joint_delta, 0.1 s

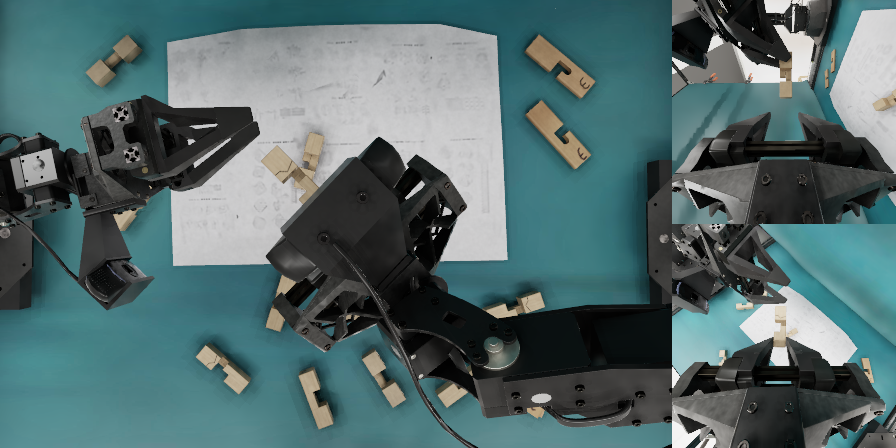R joints 11 7 6 -44 56 74, 22 18 235, 48 50 -72, 72 -69 0, 18. L joints 10 -13 63 -7 -50 94, 87 89 232, 26 -96 -1, 0 1 -100, 48. Camera -4 6 698, 2 0 -100, 1 -100 0

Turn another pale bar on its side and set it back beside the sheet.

R477492510500458478482 L500500500500500500501
